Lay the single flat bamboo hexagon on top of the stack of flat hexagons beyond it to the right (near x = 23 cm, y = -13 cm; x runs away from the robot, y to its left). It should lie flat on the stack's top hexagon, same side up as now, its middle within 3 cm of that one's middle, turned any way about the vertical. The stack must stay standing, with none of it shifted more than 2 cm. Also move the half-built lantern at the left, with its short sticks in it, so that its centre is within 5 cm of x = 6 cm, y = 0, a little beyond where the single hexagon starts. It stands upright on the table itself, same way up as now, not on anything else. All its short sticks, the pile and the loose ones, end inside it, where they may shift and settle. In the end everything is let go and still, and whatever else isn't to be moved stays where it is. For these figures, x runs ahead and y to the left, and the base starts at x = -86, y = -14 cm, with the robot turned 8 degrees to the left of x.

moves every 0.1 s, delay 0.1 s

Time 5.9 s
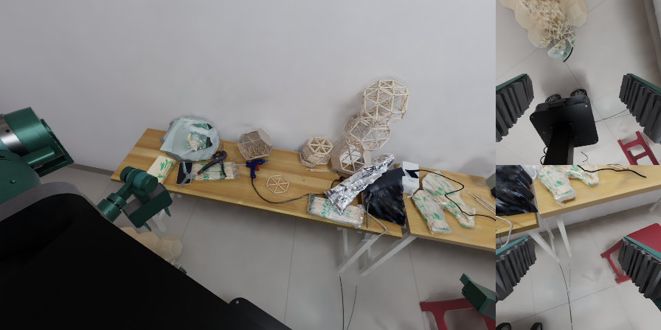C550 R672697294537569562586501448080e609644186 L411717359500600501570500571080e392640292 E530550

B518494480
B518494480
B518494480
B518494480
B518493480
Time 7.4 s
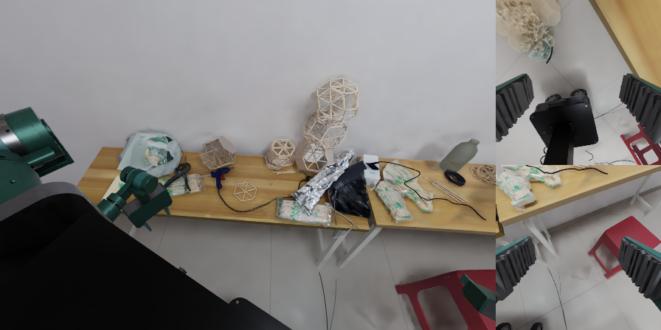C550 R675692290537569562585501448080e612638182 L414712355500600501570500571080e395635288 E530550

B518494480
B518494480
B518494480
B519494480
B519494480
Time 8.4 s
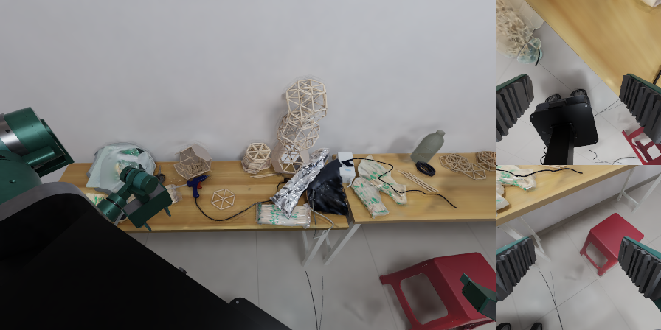C551 R671701295536569562586501449080e609648186 L408721357500600501570500572080e390645289 E530550

B518494480
B518494481
B518494480
B519494480
B519494480
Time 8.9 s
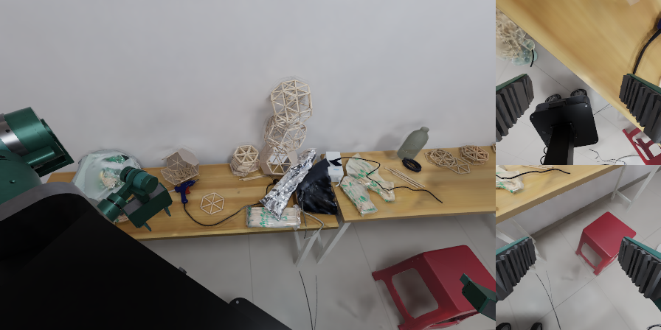C550 R672699296537569562585501448080e608646188 L410720361500600501570500571080e391643294 E530550

B519494480
B518494480
B518494480
B518494480
B518494480
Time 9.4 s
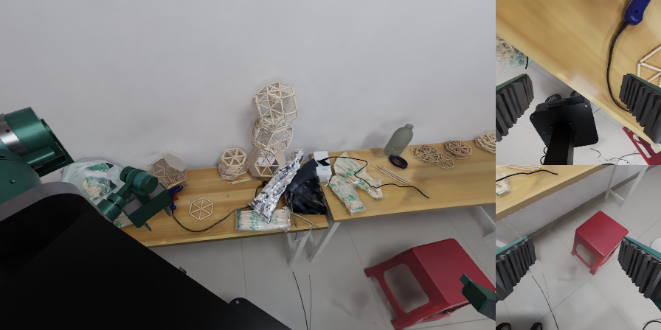C550 R674693295537569562586501448080e611640187 L412713359500600501570500571080e393637292 E530550

B518494480
B518494480
B518494480
B519494481
B519493481
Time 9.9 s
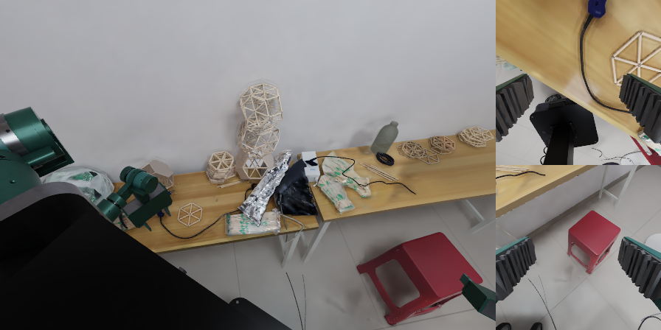C550 R675694294537569562586501448080e612641186 L413715359500600501570500571080e395638291 E530550

B519493480
B518493480
B518494480
B518494480
B518494480
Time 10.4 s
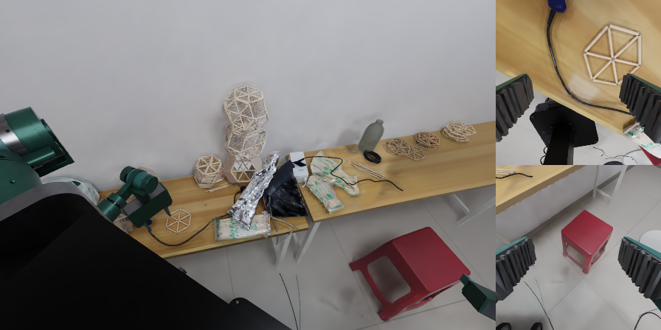C550 R671694293537569562585501447080e607641186 L410714360500600501571500571080e390638293 E530550

B514496485
B509498491
hold
hold
hold
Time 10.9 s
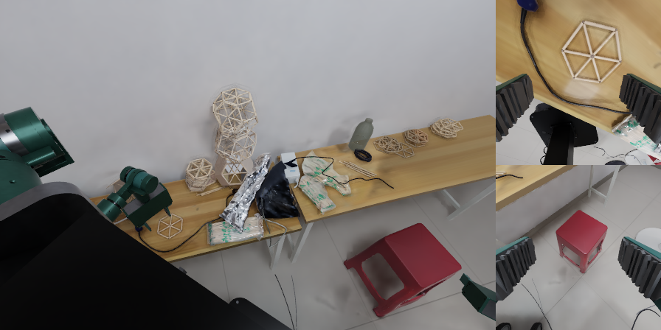C550 R674693294537569562586501449080e612640185 L412713357500600501570500572080e394637290 E530550

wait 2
L500505499500497500500e500500499
L498518496500488500500e498499497
L495532492500480500500e496498495
L493539488500477500500e495497494
L493536488500478500500e495498495
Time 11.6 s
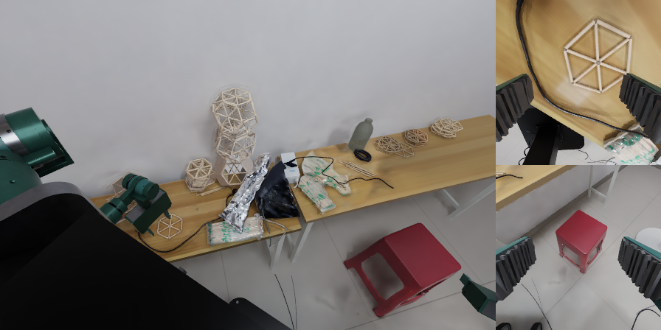C550 R674693294537569562586501449080e612640185 L411723356500600501553499585080e393636289 E530550

L494523491499486500500e497498497
L497509496500495500500e499499499
hold
hold
hold
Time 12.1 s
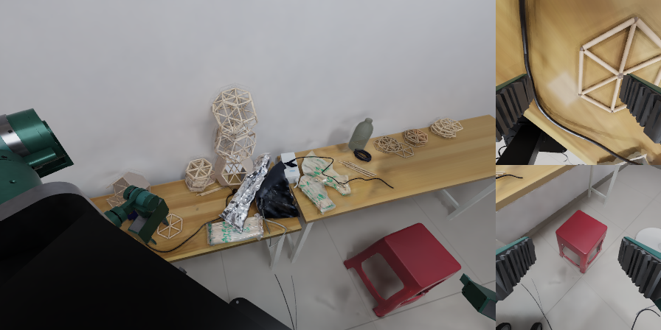C550 R674693294537569562586501449080e612640185 L409731352500600501538499593080e392636287 E530550

hold
L500502500500500500460
L499504500500499500460
L499504500500499500460
L499504500500500500460
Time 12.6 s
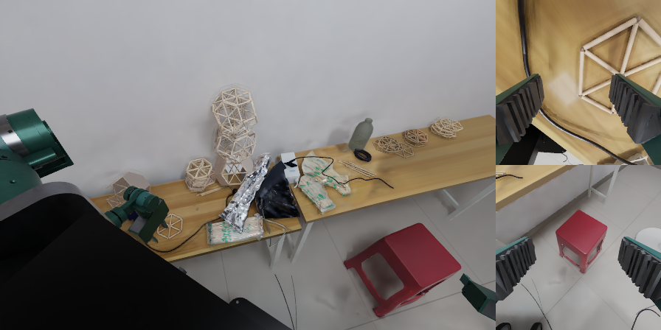C550 R674693294537569562586501449080e612640185 L409732352500600501537499593054e392636287 E530550

L499504500500500500472
L499504500500500500483
L500504500500500500494
L500505501
L500505501
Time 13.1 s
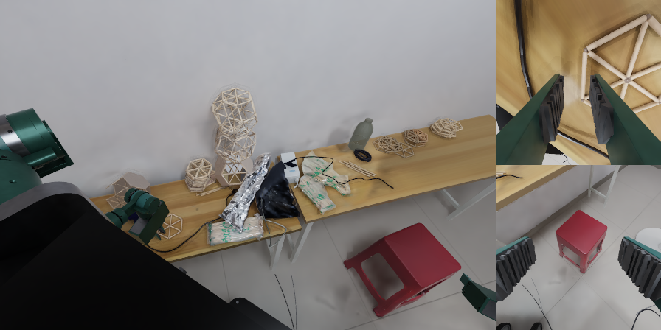C550 R674693294537569562586501449080e612640185 L409734352500600500537500593023e392636287 E530550

L500506500
L500506500
L500506500
L500503500
L501501500500500500478
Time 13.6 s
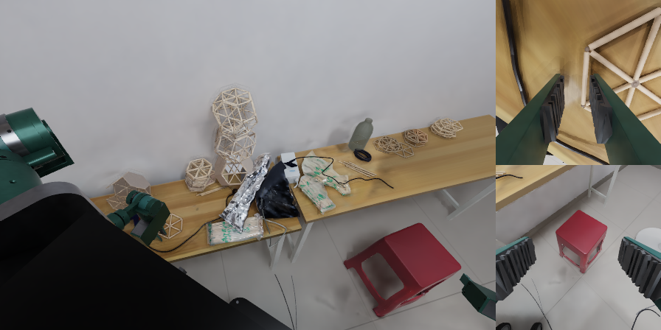C550 R674693294537569562586501449080e612640185 L409737352500600500537500593022e393636288 E530550

L500500500500500500478
L500500500500500500487
hold
hold
hold
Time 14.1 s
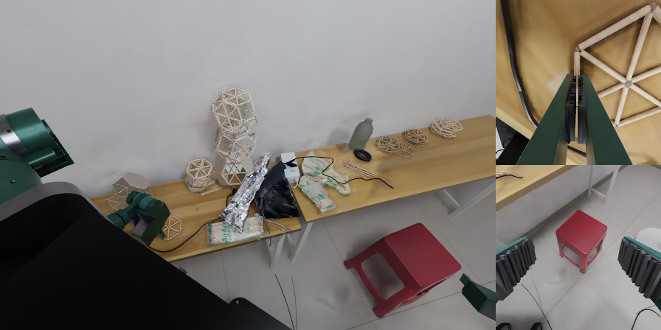C550 R674693294537569562586501449080e612640185 L409737352500600500537500593003e393636288 E530550

L500496500
L500492500
L500488501
L500486500
L500490500
L500496499
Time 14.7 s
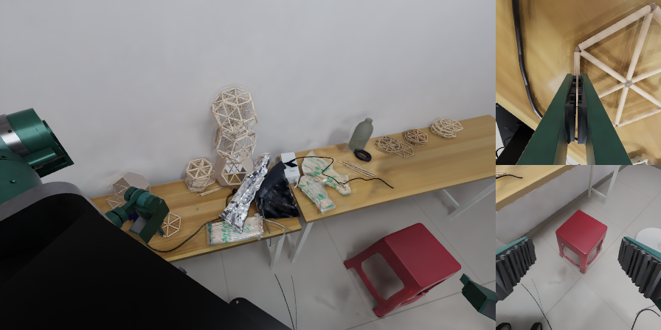C550 R674693294537569562586501449080e612640185 L409732353500600501537499593003e392636287 E530550

hold
hold
hold
L500504501
L500508500
L500509500
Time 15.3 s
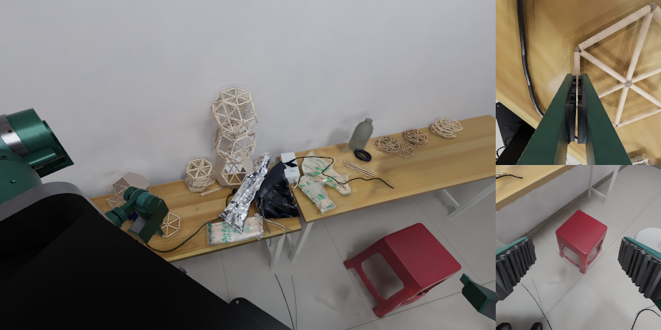C550 R674693294537569562586501449080e612640185 L408734352500600500537500593003e392636287 E530550

L500508500
L500507500
L500506500
L500504501
L501501500500500500514
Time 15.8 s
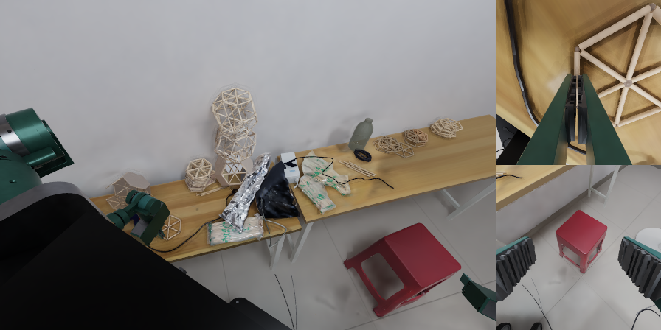C550 R674693294537569562586501449080e612640185 L409737352500600500537500593003e393636288 E530550

L500500500500500500513
L500500500500500500507
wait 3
L500501500
L500502500
L500501500500500500485
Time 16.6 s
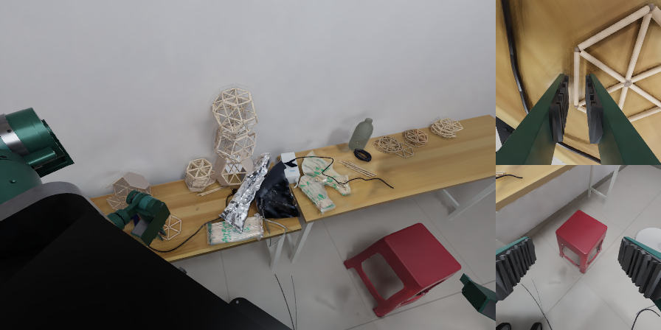C550 R674693294537569562586501449080e612640185 L409737352500600500536500593015e393636288 E530550

L500501500500500500485
L500501500500500500494
hold
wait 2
L500496500
L500492500
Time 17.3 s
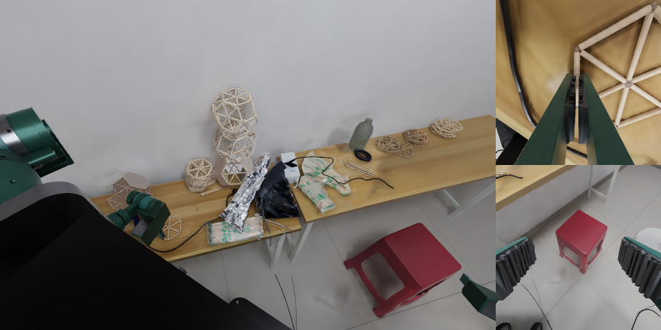C550 R674693294537569562586501449080e612640185 L409737352500600500536500593004e393636288 E530550

L500488500
L500487500
L500490500
L500496500
hold
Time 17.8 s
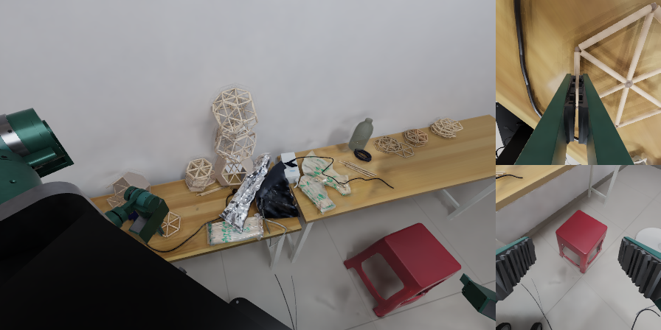C550 R674693294537569562586501449080e612640185 L409732353500600501537499593004e392636288 E530550

hold
hold
L501496502e500500502
L506484511500502500498e501501509
L512470521500504500498e502502517
L515457528500505499498e503503523
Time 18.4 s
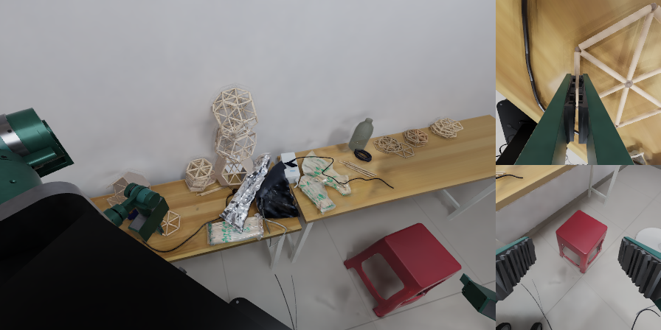C550 R674693294536569562586501449080e612640185 L410728355500600500538500593004e392636289 E530550

L516448529500507499498e504503527
L514444526500507500498e504502529
L511445521501507500498e504501527
L508451515501507500498e504500524
L505461509500505500498e503500520
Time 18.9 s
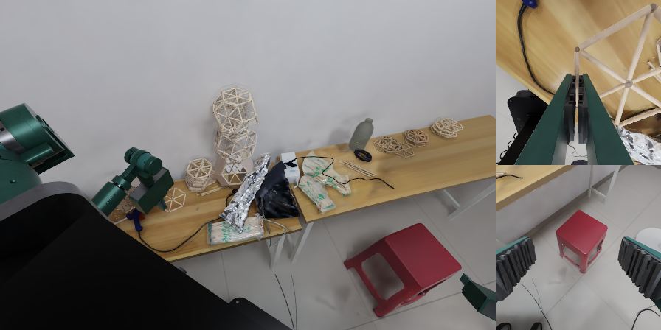C550 R674693294537569562586501449080e612640185 L417701367500600500549500587004e394637302 E530550

L503476506500503501498e502499513
L501491503e501500505
hold
hold
hold
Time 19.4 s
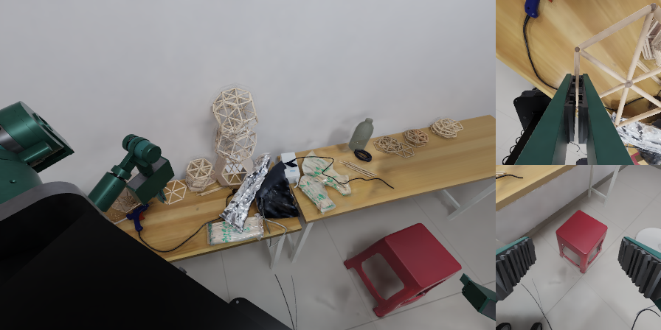C550 R674693294537569562586501449080e612640185 L419693369500600500552500585003e396637308 E530550

hold
L503501504e502500503
L510505515500502499498e508500514
L520508530500504499498e516500527
L527508542500505500498e523498539
L530505550500505500498e527494546
L530502552501505499498e527490548
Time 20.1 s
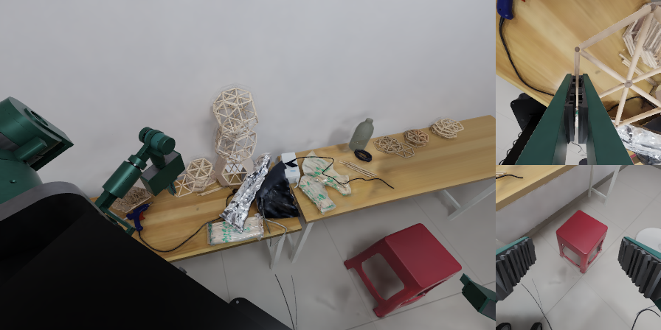C550 R674693294537569562586501449080e612640185 L427696382500600499557501582003e403636320 E530550

L527499551501504499498e526487545
L522496545500503500498e524485541
L517494536501502500498e518486532
L510496522e511491519
L504498508e504496508
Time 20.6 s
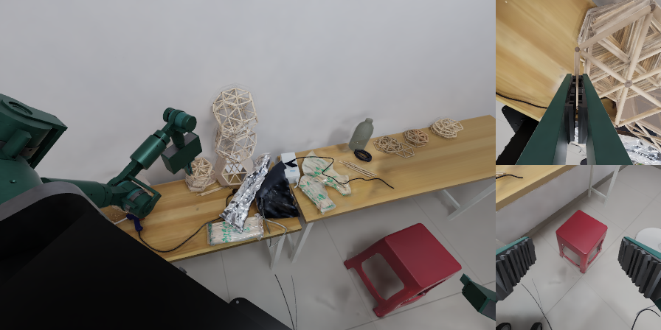C550 R674693293537569562586501449080e612640185 L440695405501600501562499579003e414631340 E530550

L501499502
hold
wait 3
L497504503
L494509505
L494510505
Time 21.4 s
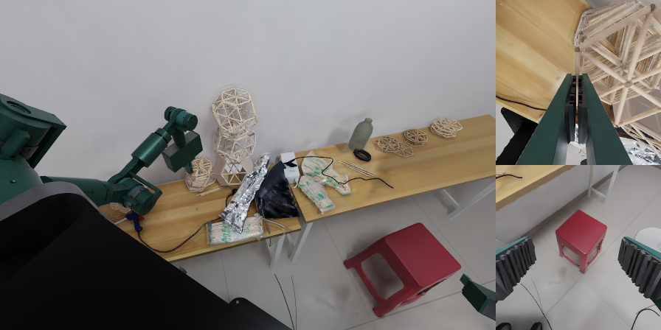C550 R674693294537569562586501449080e612640185 L438697406500600501562500578003e414630341 E530550

L495509504
L498506502
L500504500
L500502500500501500514
L500500500500501500512
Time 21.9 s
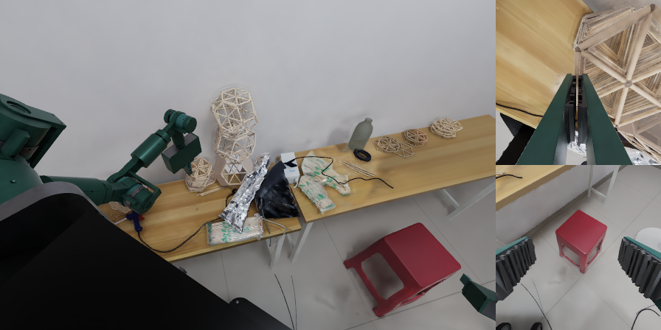C550 R674693294537569562586501449080e612640185 L437700407500600501562500578005e414630342 E530550

L500500500500500500507
hold
hold
hold
L500494500501501499500
L500488501502502498500
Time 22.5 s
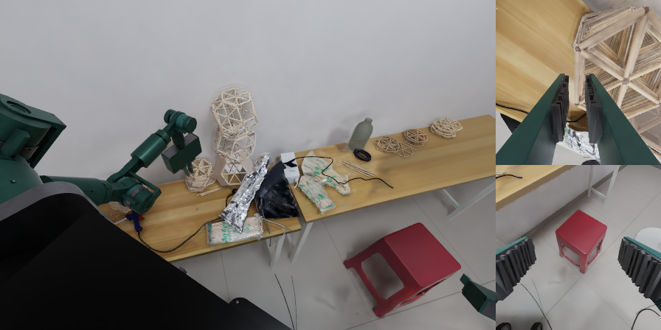C550 R674693294537569562586501449080e612640185 L437700407500600501563499578015e413630341 E530550

L500488500502502498500
L500488500506505495508
L501488500510509492508
L499490500511510491500
L499491499511510490500
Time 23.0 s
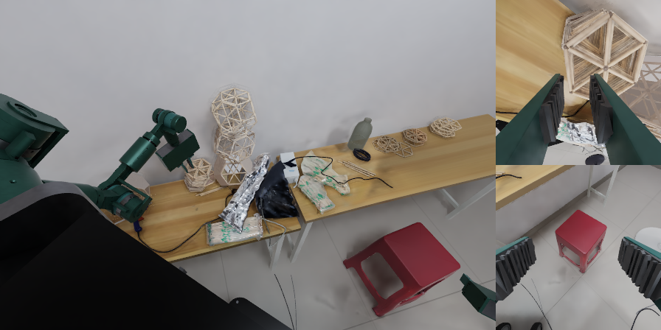C550 R671696291538569562585501447080e607643184 L436696409511599512571484569023e404635337 E530550

L499491499512509490500
L500491499512509490500
L499491500511510490500
L500491499511510490500
L500491499512509490500
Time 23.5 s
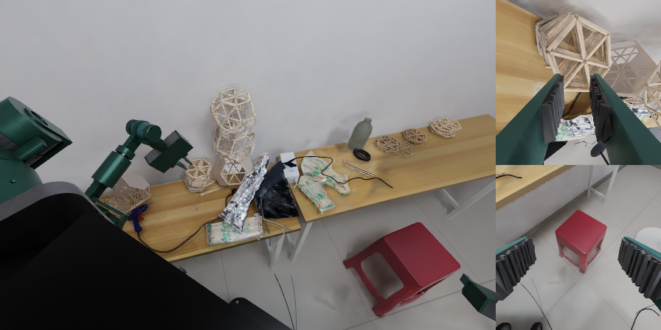C550 R671696291538569562585501447080e607643184 L437691410533590528576457548023e391637324 E530550

L499491499512509490500
L500490499511510490500
L500490500511510490500
L500491500510508491500
L499493499508506492500
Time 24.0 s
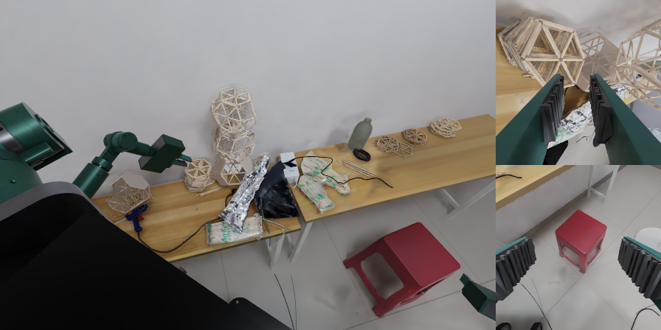C550 R671696291538569562585501447080e607643184 L438685409555574537573435522023e382637314 E530550

L499497499504503496500
L499499500
hold
hold
L487506496499498499500e494498493
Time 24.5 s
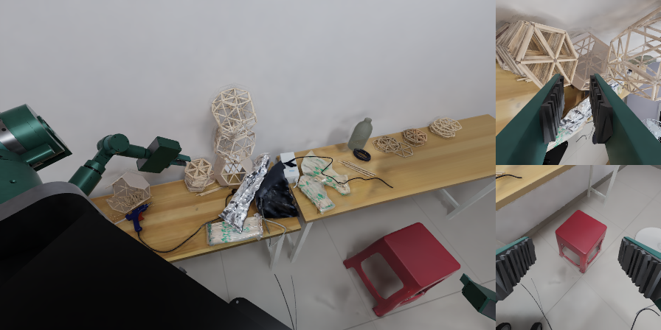C550 R671696291538569562585501447080e607643183 L438684409561570538570430515023e378635310 E530550

L452517485497493498500e480493476
L407525473496486497500e465484458
L373522464497481498500e456474446
L359510462500478501500e456467445
L371497466502479504500e464466453
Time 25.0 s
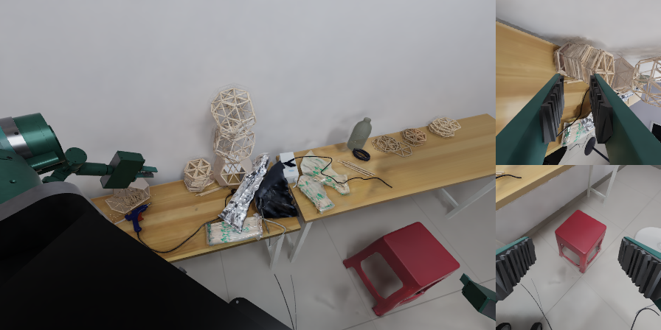C550 R671696291537569562585501447080e607643184 L395692400553569549563429532023e365629295 E530550

L413492476502486504500e478476470
L465495489501494502500e491489488
L494499498
hold
hold
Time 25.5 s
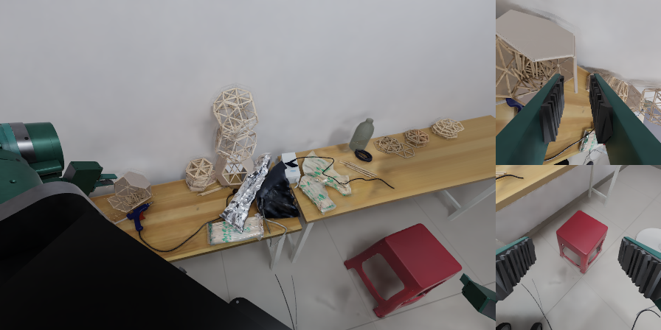C550 R674693294537569562586501449080e612640185 L367687390540570559559431542023e359617282 E530550

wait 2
L504505502500499499500
L507510503500498499500
L508511504500497500500
L508511504500497501500
L506508503
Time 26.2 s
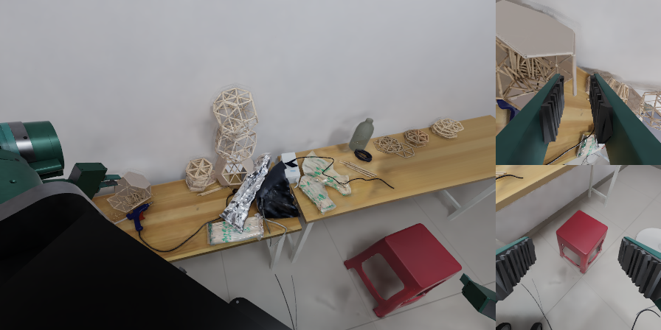C550 R674693294537569562586501449080e612640185 L369690392539569561557430544023e361619282 E530550

L506508504500498500500
L506510506
L507511506500498500500
L505507504
L504506504
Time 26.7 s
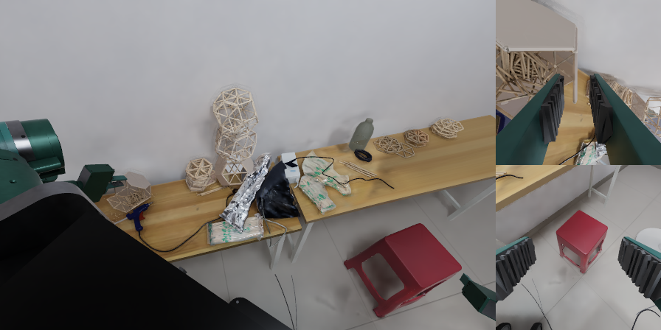C550 R674693294537569562586501449080e612640185 L372695394536569562555430545023e365622283 E530550

L504507507
L505508508
L505508508
L504507507
L504505506
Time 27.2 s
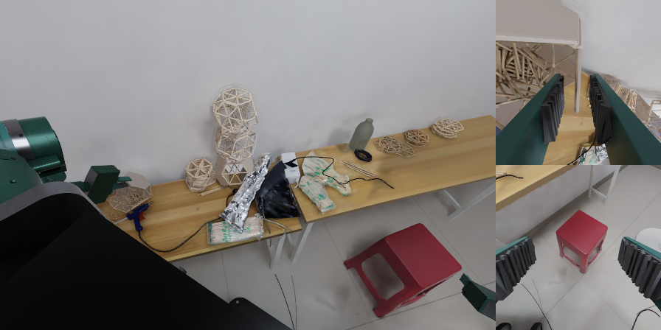C550 R674693294537569562586501449080e612640185 L375700397536569562554430546023e367624286 E530550

L502503504500500500493
L501501502500500500493
L500500500500500500488
L500499500500500500489
L500499501500500500492
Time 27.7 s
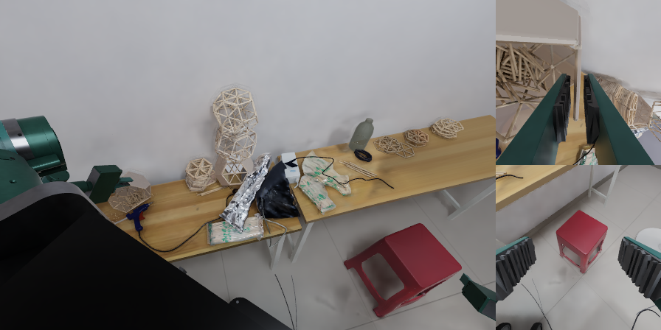C550 R674693294537569562586501449080e612640185 L375701398536569562554430546007e368625288 E530550

L500500501500500500495
hold
hold
hold
L500495500
L500490500
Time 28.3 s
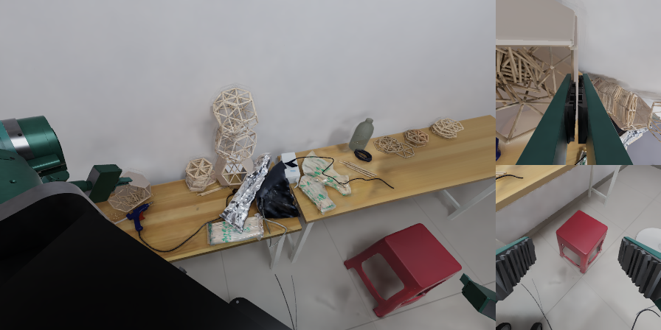C550 R674693294537569562586501449080e612640185 L375700398536569563555430546003e367625287 E530550

L501487500
L501486500
L500487500
L500487500
L501486501
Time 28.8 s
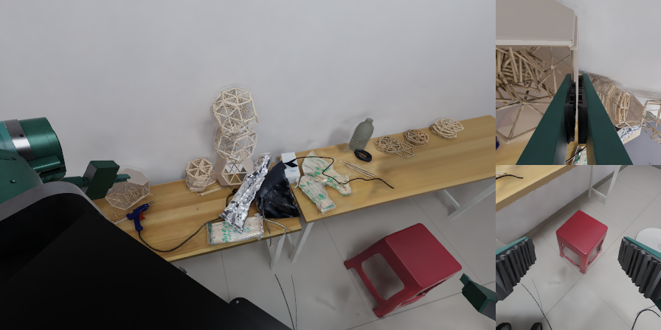C550 R674693294537569562586501449080e612640185 L375693398536569562554430546003e365623285 E530550

L500488501
L500489500
L500488500
L500492501
L500498501
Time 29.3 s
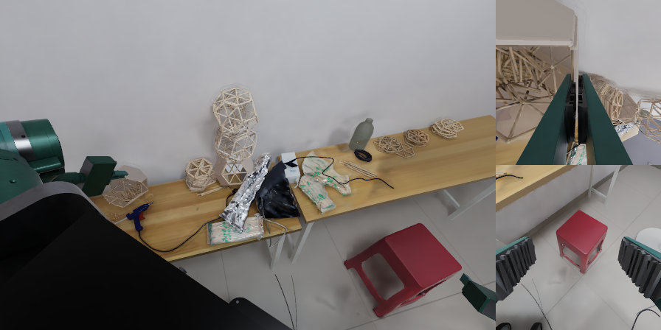C550 R674693294537569562586501449080e612640185 L375688398536569562554430547003e364621284 E530550

hold
hold
L530502492500509501498e504502498
L594504470499527501498e512506493
L638500449500538499498e518509490
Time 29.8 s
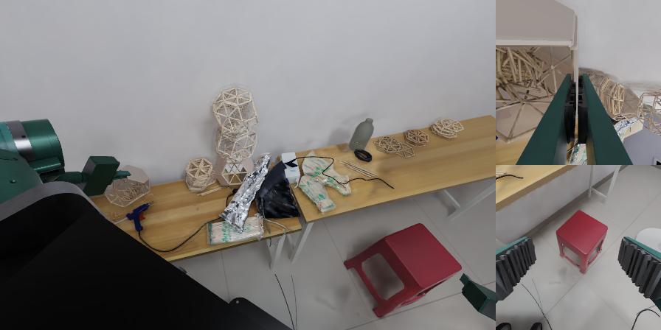C550 R674693294537569562586501449080e612640185 L385688395542570558561431540003e364621283 E530550

L613496452501531498498e517508491
L548496477501514499498e508504496
L508499496
hold
hold
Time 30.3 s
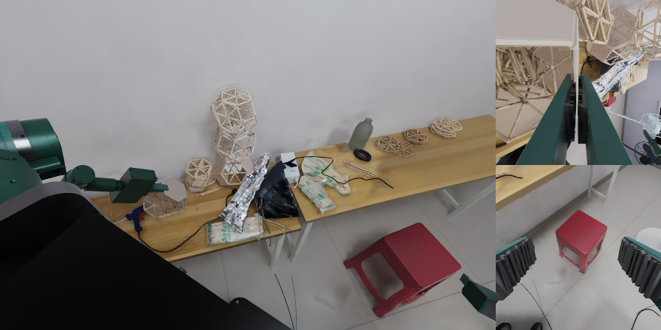C550 R671696291538569562585501447080e607643184 L420691381561569539569430516003e367628283 E530550

hold
L501505500
L500511500
L500514500
L501510501
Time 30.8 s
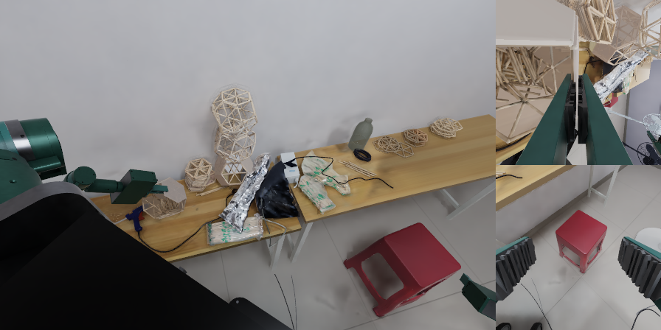C550 R671696291538569562585501447080e607643184 L419695381560570539570430516003e367628283 E530550

L501510500
L500512500
L500514500
L501509500
L501506500
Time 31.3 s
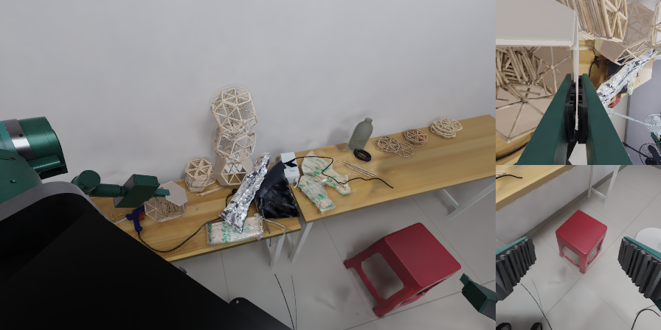C550 R671696291538569562585501447080e607643184 L419701381560570539570431516003e369630284 E530550

L500507501
L500506501
L501504500
L501502500500500500526
L500501500500500500526
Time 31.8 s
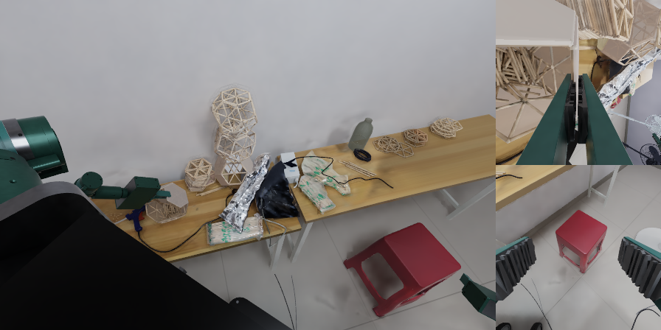C550 R671696291538569562585501447080e607643184 L419703381560569539570430516009e370630284 E530550

L500500500500500500519
L500500500500500500508
hold
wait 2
L497495498
L493491495
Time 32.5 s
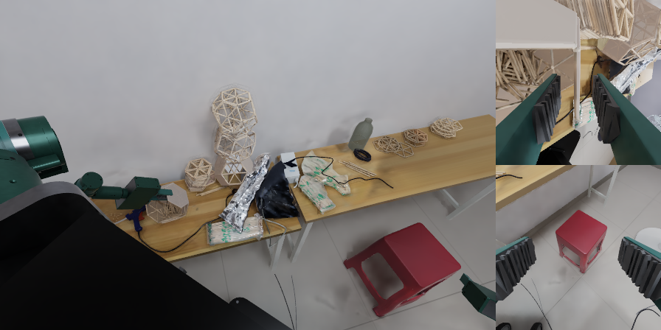C550 R671696291538569562585501447080e607643183 L419703381561569539570430515028e370630284 E530550

L491490493
L494495496
L495494497
L494490496
L493488495
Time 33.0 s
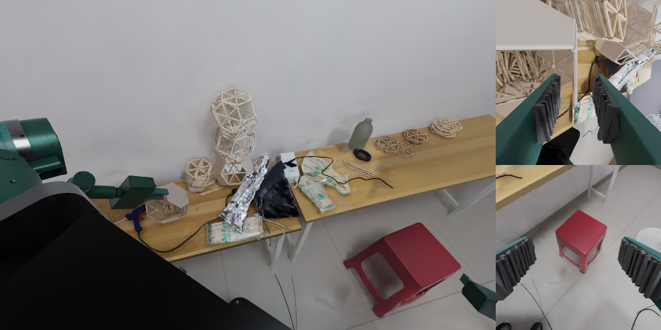C550 R671696291538569562585501447080e607643184 L416699379561569539570430515028e367628282 E530550

L494488495
L495490496
L495490497
L496488497
L496486497
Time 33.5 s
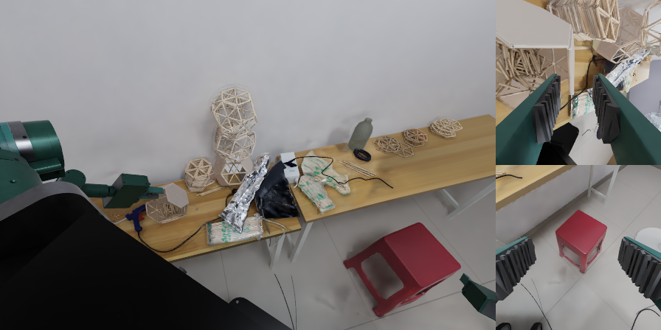C550 R671696291538569562585501447080e607643184 L413693377561569539570430516028e365625279 E530550

L497492498
L498498499
hold
hold
hold
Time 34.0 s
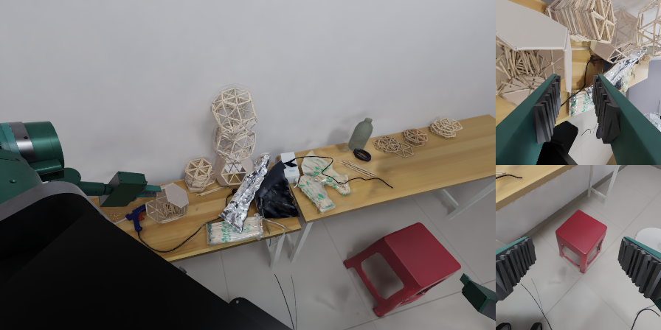C550 R671696291538569562585501447080e607643183 L412690377561569540570430515028e363624278 E530550

hold
hold
hold
hold
hold
